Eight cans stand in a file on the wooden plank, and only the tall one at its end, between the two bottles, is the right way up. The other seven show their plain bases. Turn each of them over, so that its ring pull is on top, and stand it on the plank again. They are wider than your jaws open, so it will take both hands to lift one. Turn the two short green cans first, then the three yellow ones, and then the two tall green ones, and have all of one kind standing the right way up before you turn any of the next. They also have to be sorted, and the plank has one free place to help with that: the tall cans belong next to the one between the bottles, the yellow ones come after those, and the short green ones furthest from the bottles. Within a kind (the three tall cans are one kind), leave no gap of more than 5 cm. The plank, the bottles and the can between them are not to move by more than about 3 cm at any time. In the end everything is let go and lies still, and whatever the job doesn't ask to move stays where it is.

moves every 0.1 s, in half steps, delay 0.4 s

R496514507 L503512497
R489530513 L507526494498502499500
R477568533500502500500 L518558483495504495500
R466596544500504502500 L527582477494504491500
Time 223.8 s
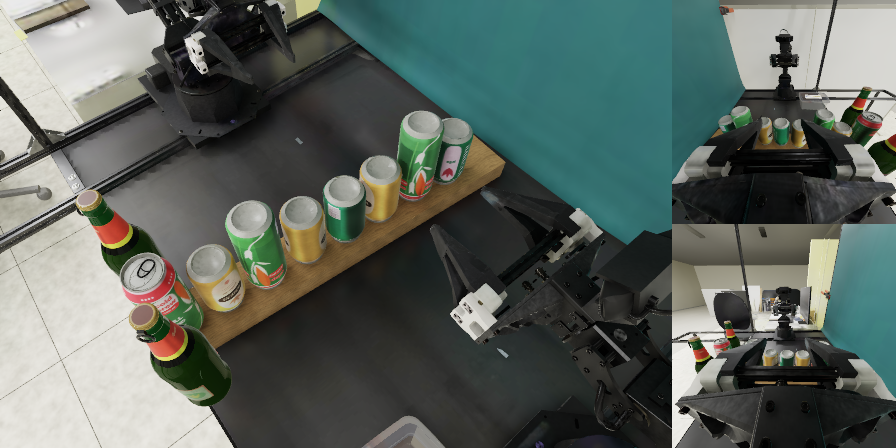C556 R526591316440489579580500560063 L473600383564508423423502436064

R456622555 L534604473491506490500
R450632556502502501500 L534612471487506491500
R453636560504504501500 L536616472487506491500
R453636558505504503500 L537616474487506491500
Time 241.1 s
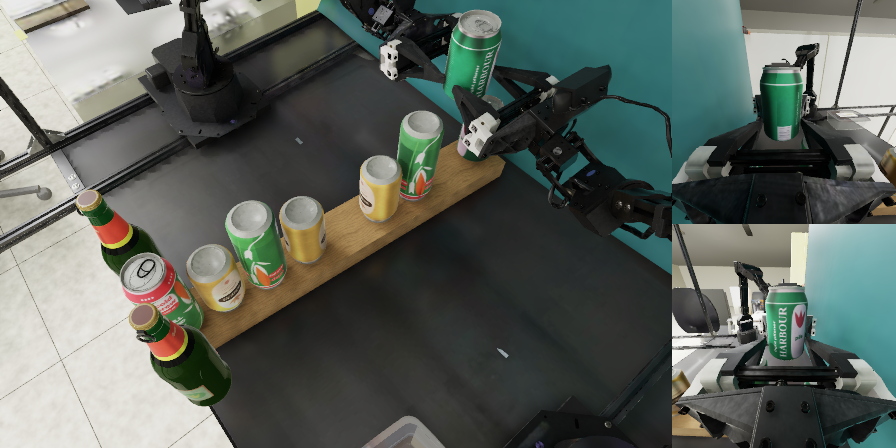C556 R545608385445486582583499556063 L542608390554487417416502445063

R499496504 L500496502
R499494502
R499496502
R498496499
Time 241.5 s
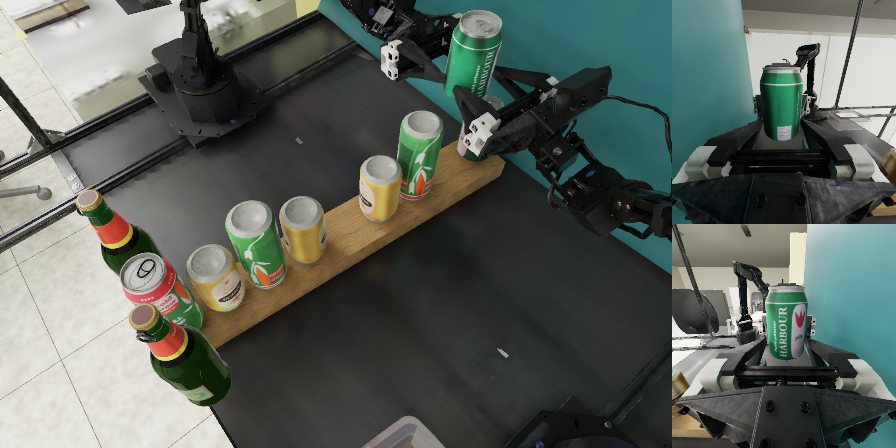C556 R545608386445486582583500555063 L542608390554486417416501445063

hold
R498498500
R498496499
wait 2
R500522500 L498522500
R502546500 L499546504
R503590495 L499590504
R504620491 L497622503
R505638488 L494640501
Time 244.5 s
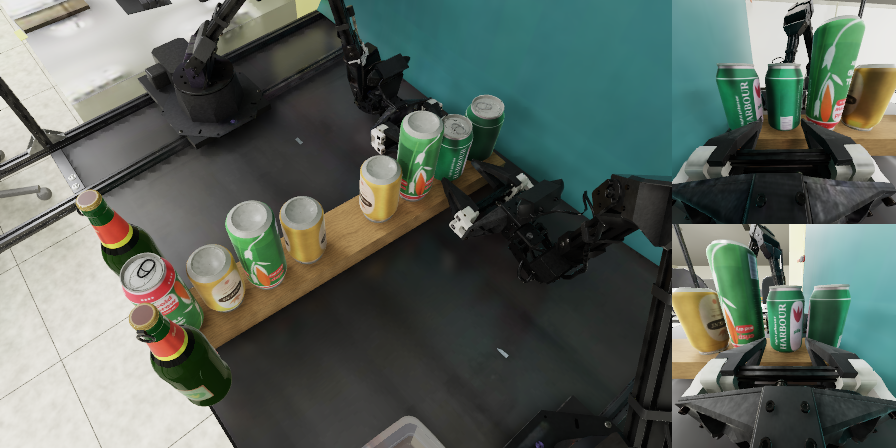C556 R549655381445486582583501555063 L539656397556487418418501443063

R370488397500494498500 L362484405498510500500
R375490398500494498500 L364486407497510503500
R392490408 L376488420497508503500
R435494434 L410490447497506503500
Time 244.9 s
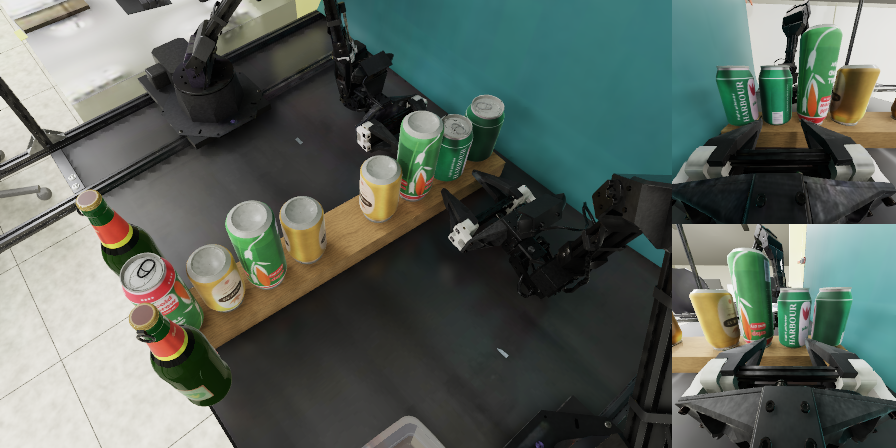C556 R545655374446485583584501554063 L531656396558487419419503442063

R463494452 L436490467497504503500
R491496471 L464494487
R503498481 L476496494
R507498486 L483496498497504505500
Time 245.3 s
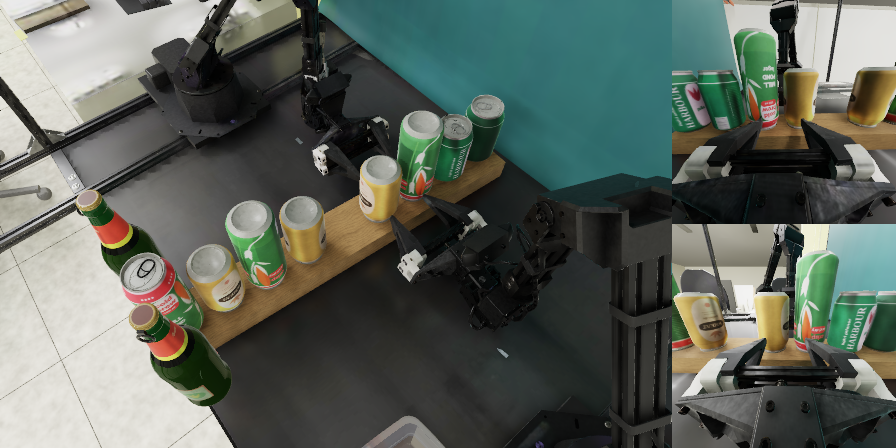C556 R522653360443485581582500557063 L511654381555486417417503444063

R507498486 L483496498499504502500
R507498486 L483496498499504502500
R506500484 L483496498497506503500
R505498488 L487496497499506502500
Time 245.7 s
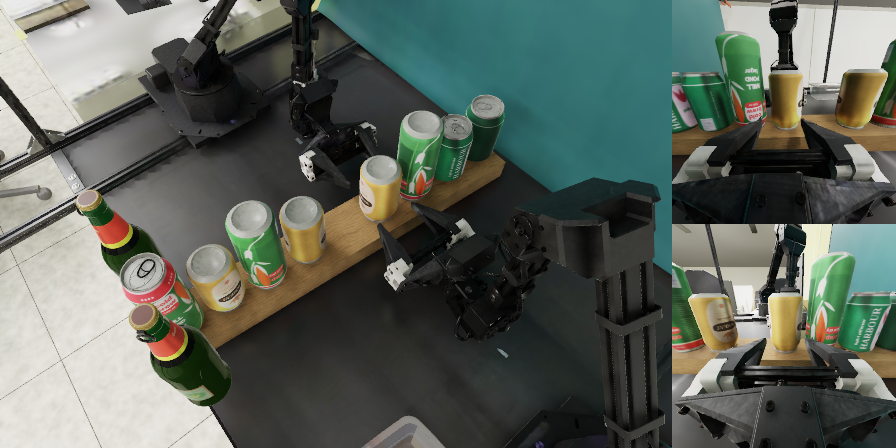C556 R518653357445485582583500556063 L507654378555486418417503444063

R504498493 L491498498
L496500499
hold
hold
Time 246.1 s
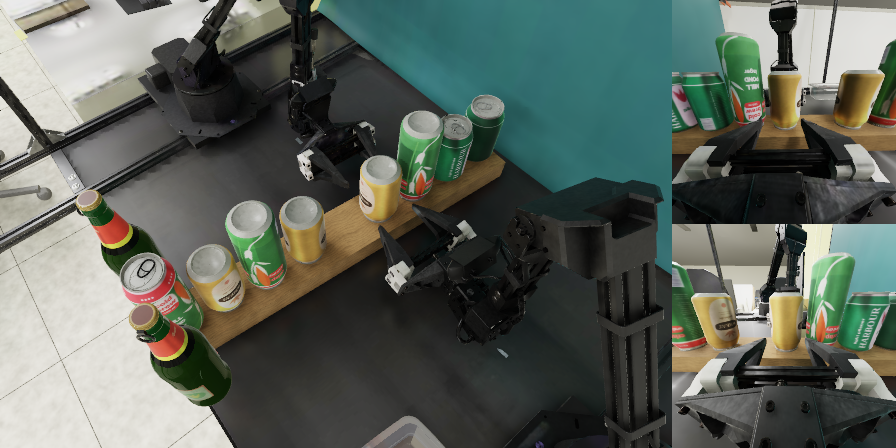C556 R519653356444485582582500557063 L506654378555486418417503444063

hold
hold
hold
hold
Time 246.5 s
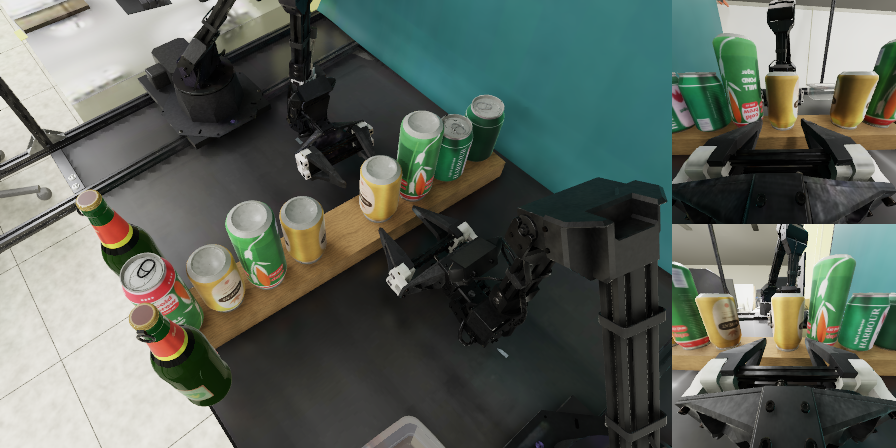C556 R519653355444486581582500557063 L505653378554486417416502445063

R491500515 L511500487
R481500530 L517500471
R470500543 L526498456
R465498548 L531496451
R467500540 L531496459
R471504530 L526494466
R478506518 L521494478
R485506514 L514494484
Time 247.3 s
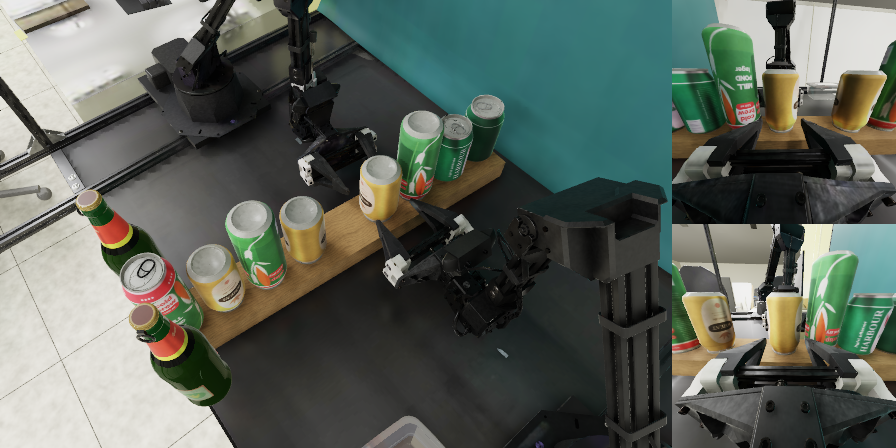C556 R517653360445486582583499556063 L507654374554488417416500446063

R492508508 L508494490
R495508505 L506496492
R497508505498500500487 L506496492499500496486
R497508505498500500487 L503496495497500497486
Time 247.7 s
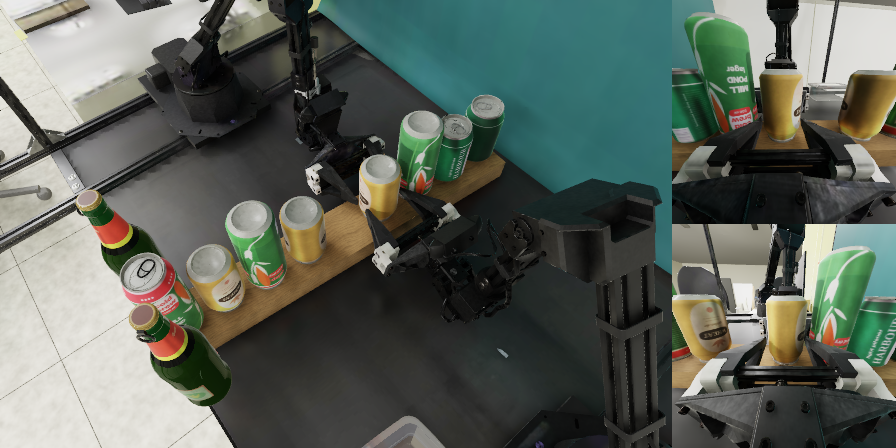C556 R514652364444485581582499557063 L510654369554488417416501445063

R499508502498500500488 L503494495497500497487
R498508500498498500488 L501496498
R503508505498498500488 L508494500
R507506511 L515492502
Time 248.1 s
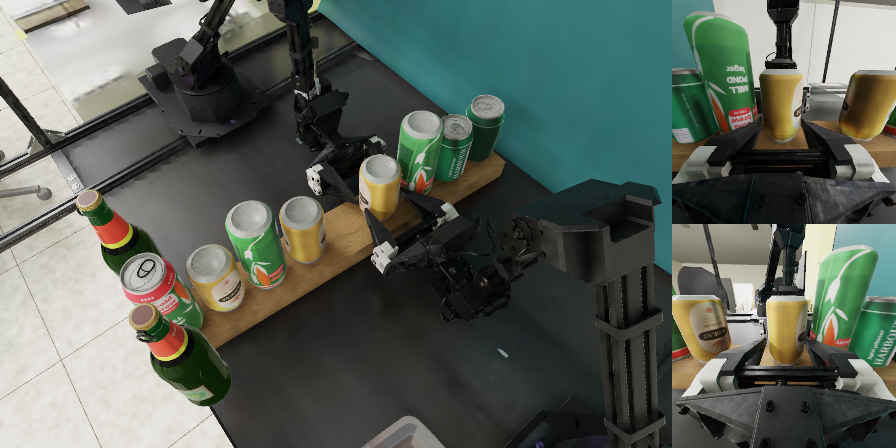C556 R513652364444486581582499557063 L510654369554488417416501445063

R509506512 L517490504
R508504514 L518490506
R499482513 L513470501
R497462513 L509448496
R494404508 L506390492
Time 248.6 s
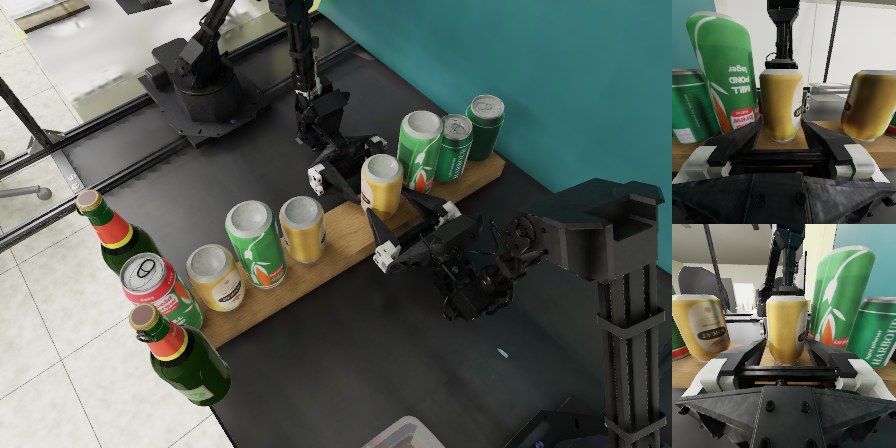C556 R514652365443486581582498557063 L511654370555488417417501445063

R492356508 L502344493499502494490
R487328507498500509490 L499318490494502500490
R485326504493500514490 L497312488489500505490
R474336496480498534490 L487324481476498527490
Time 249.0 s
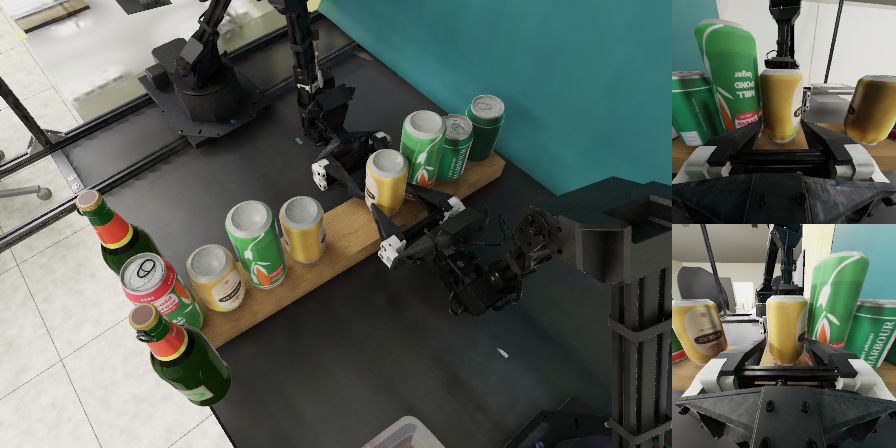C556 R516648366443487581582500557063 L513651371555489417417500445063

R465348493466498552490 L478336477464498544490
R460386490449498575490 L473374474446496570490
R455418487439498592490 L472406470435494585490
R455450485431498600490 L472438470427494595490
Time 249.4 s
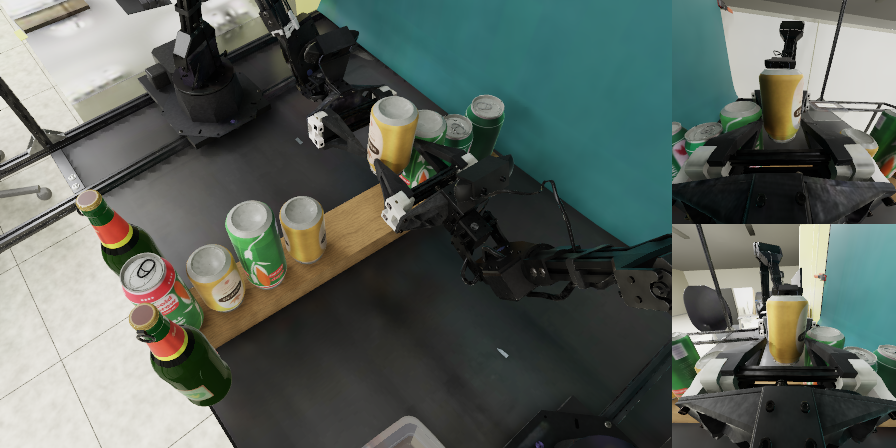C556 R516620366445486582582508557063 L513623370555489418417492445063

R457468486428496603490 L475458474427492600490
R458478488426496604490 L478466477427492600490
R458478488426496604490 L480470478427494600490
R464474489427498601490 L485468481427494600490
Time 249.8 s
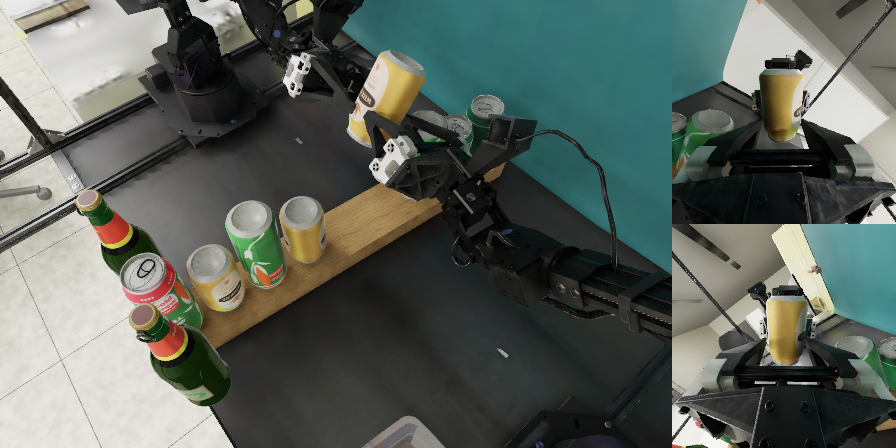C556 R511602362450488586564562546063 L507604366562491422435438456063

R468472490427496601490 L487468483428494599490
R473472491425496602490 L490472486427494600490
R473472491427496601490 L491474488426494598490
R475496492427496600490 L491502490427494595490
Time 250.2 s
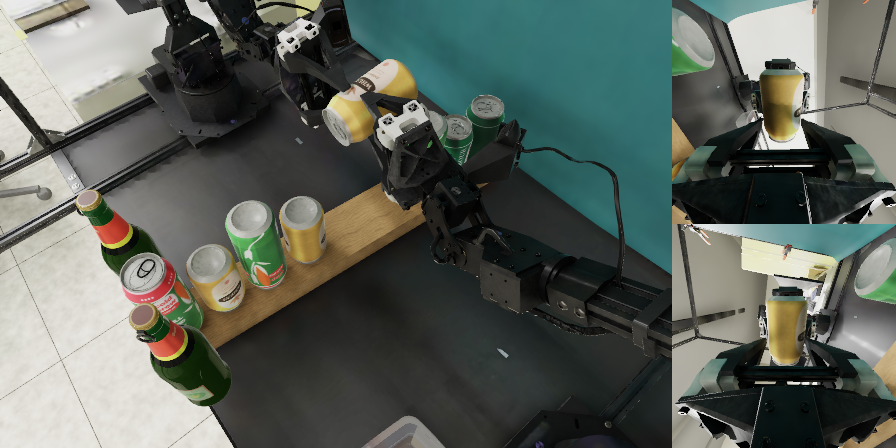C556 R506599359454497589506600506063 L501600362568499427494400495063

R480516493428496599490 L491524490427496595490
R484538496440496586490 L497548495437496582490
R490562501448496571490 L501570498447498567490
R495566505464498546490 L504580501468498545490
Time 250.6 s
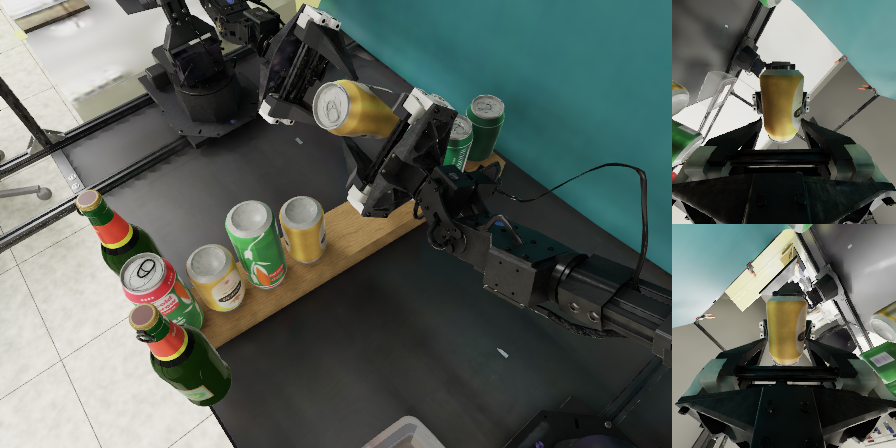C556 R503599357451510587445574461063 L498598360568510427554426541063

R498558507476500529490 L504570501483498529490
R498532509488500516490 L502546501493498514490
R496516507494500508490 L502532501500498506490
R498508509 L504520501
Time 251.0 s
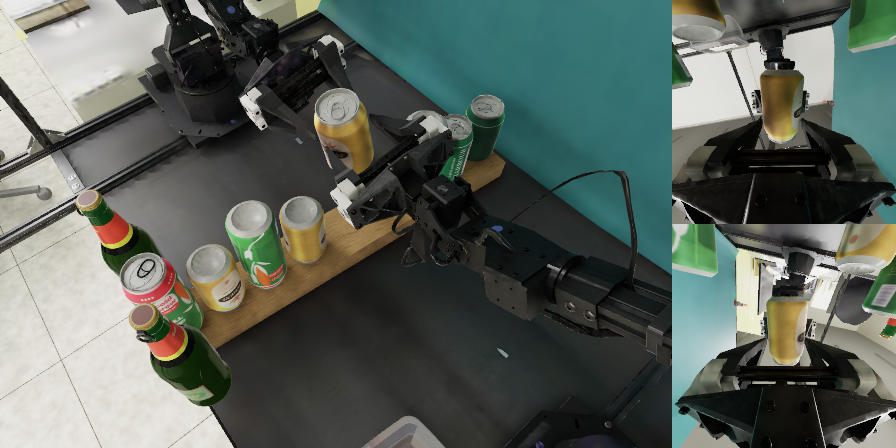C556 R500607354443513581421517441062 L496604359563512423577485561063

R498504509 L504520501
R498506509 L504518501
R498506509 L504516501
R498504509 L505518503
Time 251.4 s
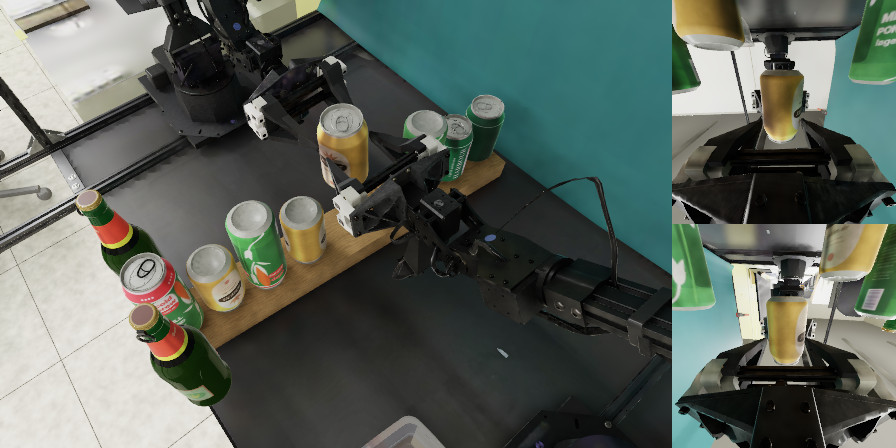C556 R500612354441514580420505440062 L496609359563512423578496563063

R498502507 L504512501
R498496507 L504508499
R497494505 L504506499
R497494505 L504504499
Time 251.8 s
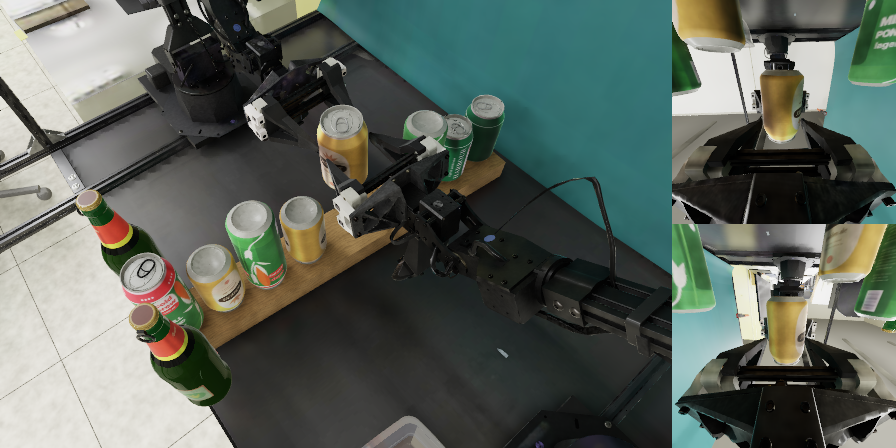C556 R500612354441514579420505440062 L496610359563512423578496563063

R500494506 L504504499
R497492505 L504504499
R500492506 L504504499
R500492506 L506504499
R499492504 L504502499
R500492506 L504504499
R500492506 L506502499
R497492505 L504502499
R498490507 L504502499
R500492506 L504502499
R497490505 L504502499
R497492505 L504502499
R497492505
R497492505 L504502499
R498490507 L504502499
R500490506 L504502499
R500492506 L504502499
R497492505 L504502499
R500516502 L504526499
R502540501 L504550499
R502576500 L504586499502502500490
R502602500 L502610501
R501604498 L499614502
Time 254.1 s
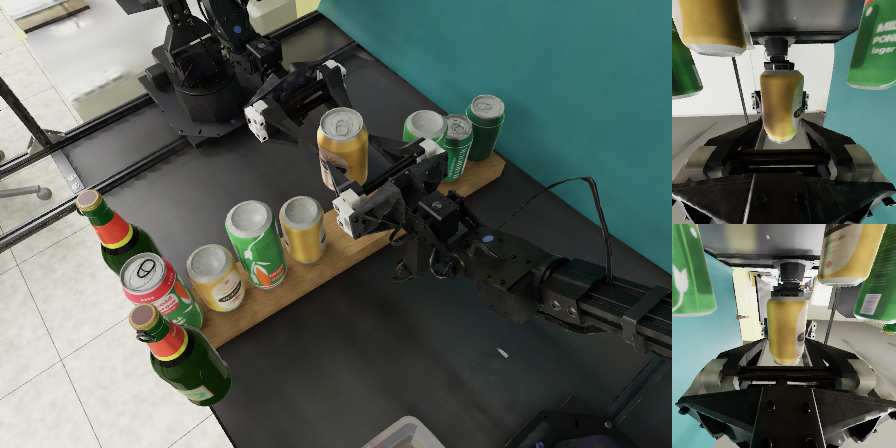C556 R500614354441515579420505440062 L496612359563513423578496563063

R501594496 L497606503
R499572496 L497584503
R500556498 L497568503
R497540497 L495552503
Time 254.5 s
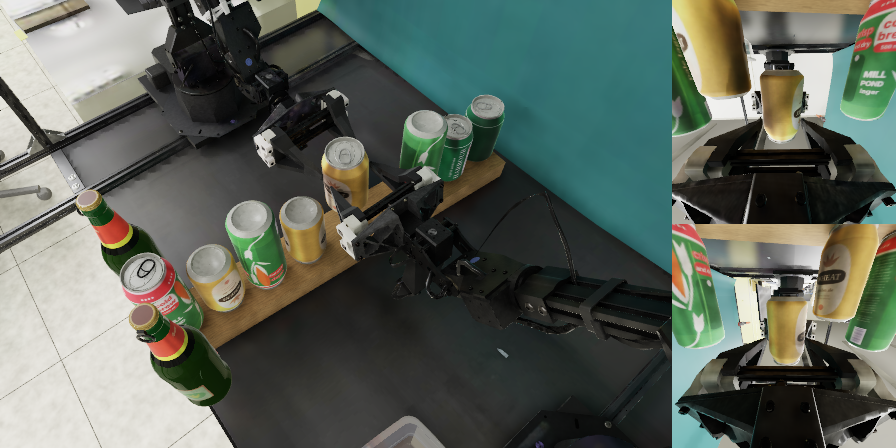C556 R500629354441516579420504440062 L497627359563514423578496563063

R500528498 L495540503
R500520498502500501505 L495532505
R500516498 L497528505
R501500496502500501514 L495514505504502499514
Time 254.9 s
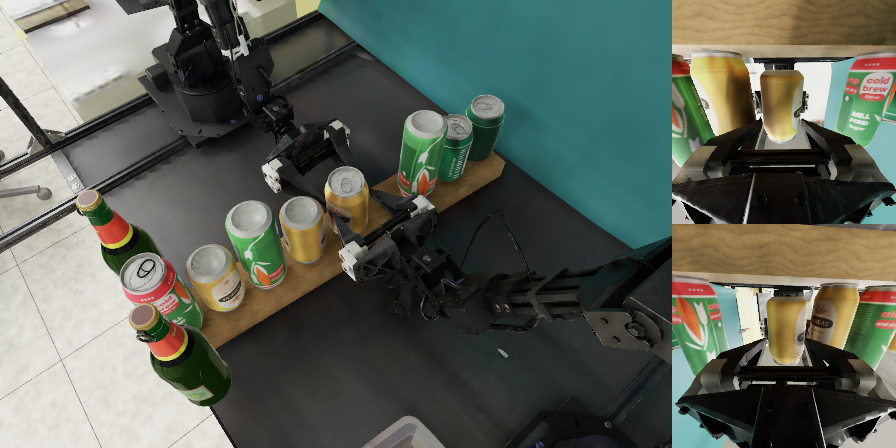C556 R501643354441516579420504440062 L497641359563513423578497563063

R504494491 L493504506
R507488486 L489500513
R510484481 L482490517
R519482468 L471480530
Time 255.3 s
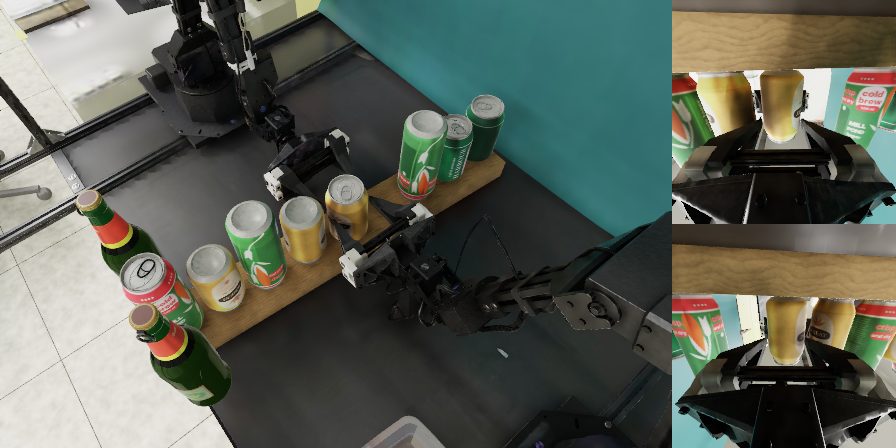C556 R501647354441514579420504440062 L497645359563512423578496563063

R526484456 L465476540
R522490457 L464482538
R511494462 L468488529
R479498458498500499500 L455490503497506503500
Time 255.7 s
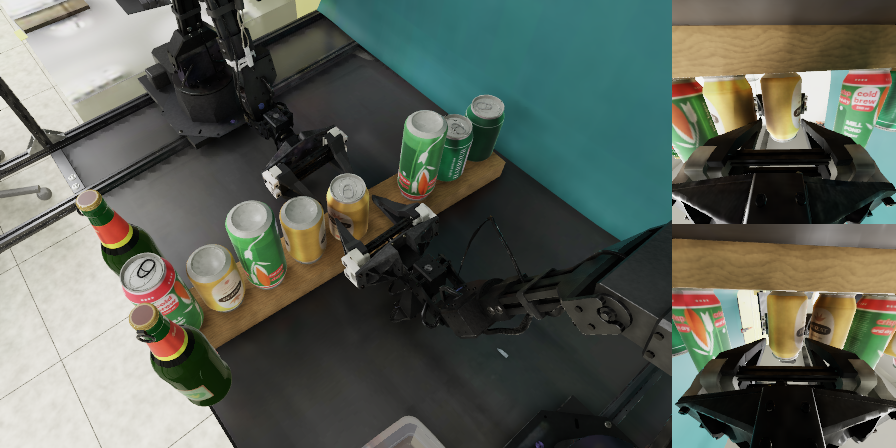C556 R502645353442513580420503441063 L495645361562514423578494562063

R448498449498502499500 L441490480497510503500
R420498438498502500500 L428490463495512503500
R411494436498502500500 L421492458495514505500
R430496452498502500500 L439492470497510505500
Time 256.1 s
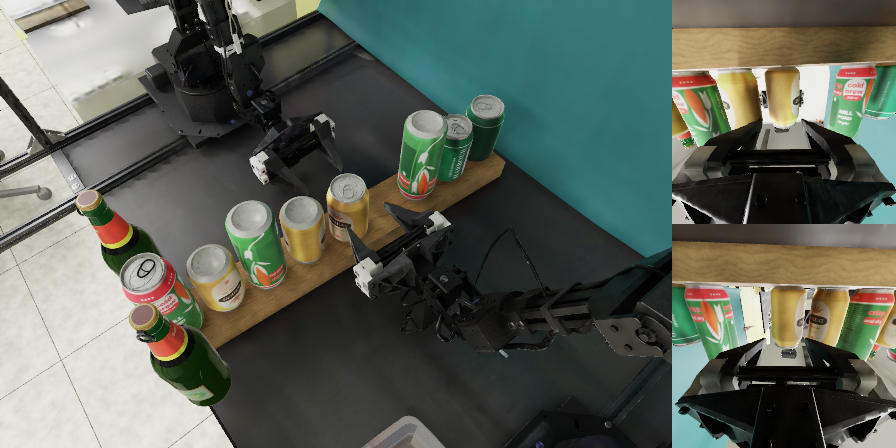C556 R506643348443513581418502442063 L490643367562515423578494562063

R450502465 L458494482499506502500
R475506484 L482496494
R487508489 L492496500
R492510492 L497496503
